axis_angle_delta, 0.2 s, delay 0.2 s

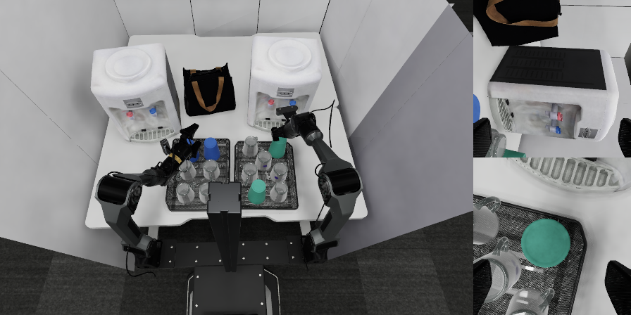R 423 -228 190, 38 5 -92, 17 -99 1, 85. L 408 132 215, 85 -52 -11, 11 -3 99, 99. Camera -162 -4 1091, 47 -2 -88, -3 -100 1

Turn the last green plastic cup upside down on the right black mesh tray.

right position: 0.4 0.3 1.7; rotation: 0.20 -0.97 0.15 2.4; gripper: 8.6
left gripper: 10.0
